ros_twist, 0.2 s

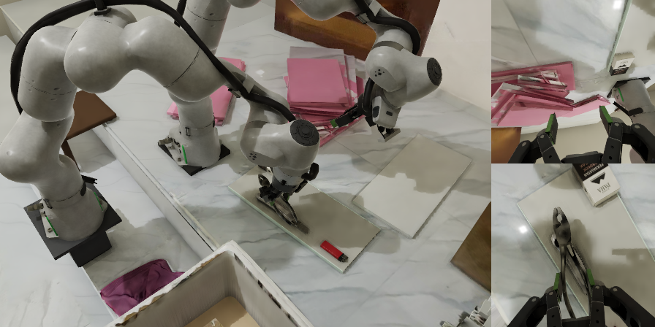R 366 244 74, -26 10 -96, 33 94 1, 43. L 327 544 194, -64 -5 -77, 7 -100 0, 73. Camera 879 -331 970, -54 47 -70, 66 75 0

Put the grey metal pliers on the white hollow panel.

right_twist: {linear: {x: 0.087, y: 0.118, z: -0.003}, angular: {x: 0.01, y: 0.01, z: 0.60}}
right_gripper: {position: 0.002}
left_twist: {linear: {x: 0.000, y: 0.000, z: 0.000}, angular: {x: 0.00, y: 0.00, z: 0.00}}
left_gripper: {position: 0.073}
